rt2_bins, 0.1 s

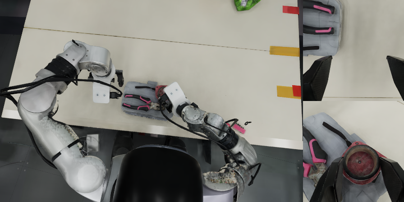R 272 -11 87, 56 56 -62, 70 -71 0, 42. L 265 179 136, -7 -1 -100, -9 100 0, 67. Camera 96 16 755, 21 2 -98, 14 -99 1

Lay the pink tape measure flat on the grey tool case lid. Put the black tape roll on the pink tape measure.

0 128 128 127 128 128 128 154 128 128 128 128 128 128 45
